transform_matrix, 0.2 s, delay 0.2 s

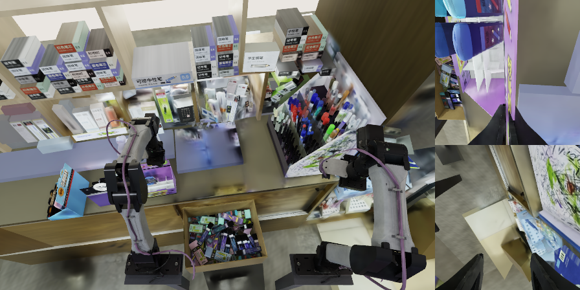R 223 -351 283, 21 -4 -98, 95 -24 21, 40. L 371 314 136, -6 -3 -100, 98 18 -7, 2. Camera -133 43 1016, 56 3 -83, 0 -100 -3
right matrix: 0.246 0.947 0.208 0.223 0.969 -0.244 -0.037 -0.351 0.016 0.211 -0.977 0.283; gripper: 0.040
left matrix: -0.180 0.982 -0.064 0.371 0.983 0.178 -0.033 0.314 -0.021 -0.069 -0.997 0.136; gripper: 0.002

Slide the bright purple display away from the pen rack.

left matrix: -0.130 0.991 -0.038 0.419 0.991 0.130 -0.004 0.329 0.001 -0.038 -0.999 0.139; gripper: 0.000
